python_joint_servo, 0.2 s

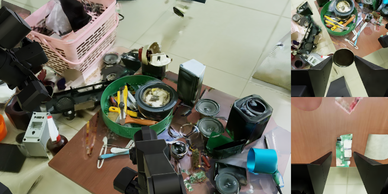R joints 39 101 60 -49 0 38, 225 -128 15, -1 -1 -100, 1 -100 1, 45. L joints -24 69 78 -71 0 0, 247 199 249, 44 -20 -87, -42 -91 0, 43. Camera -63 -294 769, 59 37 -72, 53 -85 0
right.servo_j([0.677, 1.768, 1.040, -0.860, 0.003, 0.669])
right.gripper.move(0.045)
left.servo_j([-0.423, 1.198, 1.363, -1.232, 0.005, 0.005])
left.gripper.move(0.043)

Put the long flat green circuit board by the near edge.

right.servo_j([0.677, 1.755, 1.061, -0.894, 0.003, 0.669])
left.gripper.move(0.037)
